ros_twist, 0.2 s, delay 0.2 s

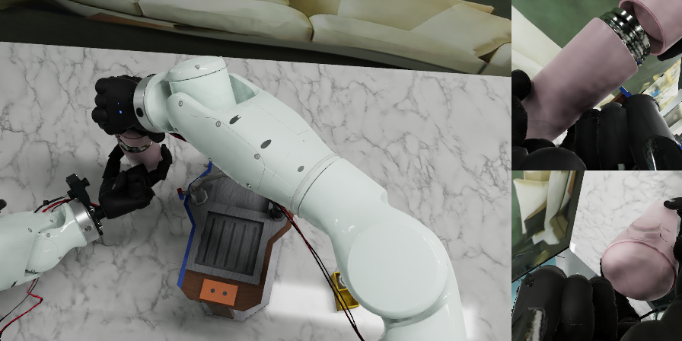R 542 204 317, 5 0 -100, -26 -96 -1, 59, tips -9 -99 197, 8 -171 189, -10 -138 116, 11 -132 107, 20 -121 92. L 529 208 206, 100 3 -6, 3 -100 -2, 59, tips -19 116 197, -14 190 201, -10 135 108, 3 134 100, 19 124 93. Camera 168 -31 1122, 34 3 -94, 8 -100 0

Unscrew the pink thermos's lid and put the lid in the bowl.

right_twist: {linear: {x: 0.010, y: -0.126, z: 0.035}, angular: {x: 0.19, y: 0.30, z: -0.55}}
right_gripper: {position: 0.017}
right_thumb: {thumb_x: 0.000, thumb_y: 0.000, thumb_z: 0.000}
right_index: {index_x: 0.000, index_y: 0.000, index_z: 0.000}
right_middle: {middle_x: 0.000, middle_y: 0.000, middle_z: 0.000}
right_ring: {ring_x: 0.000, ring_y: 0.000, ring_z: 0.000}
right_little: {little_x: 0.000, little_y: 0.000, little_z: 0.000}
left_twist: {linear: {x: -0.006, y: -0.005, z: 0.005}, angular: {x: 0.00, y: 0.00, z: 0.00}}
left_gripper: {position: 0.016}
left_thumb: {thumb_x: 0.000, thumb_y: 0.000, thumb_z: 0.000}
left_index: {index_x: 0.000, index_y: 0.000, index_z: 0.000}
left_middle: {middle_x: 0.000, middle_y: 0.000, middle_z: 0.000}
left_ring: {ring_x: 0.000, ring_y: 0.000, ring_z: 0.000}
left_little: {little_x: 0.000, little_y: 0.000, little_z: 0.000}
